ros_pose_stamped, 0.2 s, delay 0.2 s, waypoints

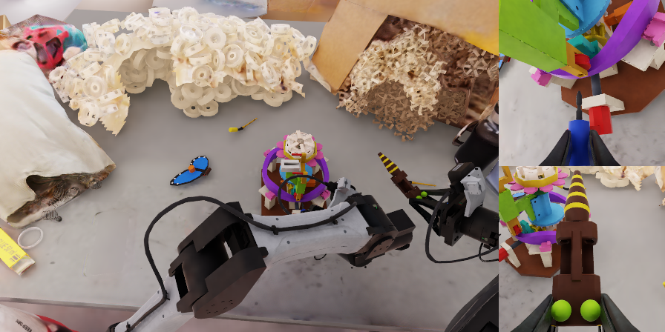R 338 -300 192, 64 67 -38, 72 -69 -1, 30. L 316 -86 114, 65 41 -64, 1 -85 -53, 13. Camera -66 -12 752, 62 8 -78, 13 -99 0
right_pose: {position: {x: 0.3385, y: -0.2995, z: 0.1925}, orientation: {x: -0.764, y: -0.325, z: -0.511, w: 0.221}}
right_gripper: {position: 0.0297}
left_pose: {position: {x: 0.3156, y: -0.0856, z: 0.1138}, orientation: {x: -0.901, y: 0.090, z: -0.335, w: 0.259}}
left_gripper: {position: 0.0129}

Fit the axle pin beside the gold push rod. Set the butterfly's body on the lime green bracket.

right_pose: {position: {x: 0.3401, y: -0.3015, z: 0.1923}, orientation: {x: -0.764, y: -0.324, z: -0.513, w: 0.220}}
right_gripper: {position: 0.0000}
left_pose: {position: {x: 0.3233, y: -0.0806, z: 0.1015}, orientation: {x: -0.893, y: 0.091, z: -0.341, w: 0.278}}
left_gripper: {position: 0.0000}
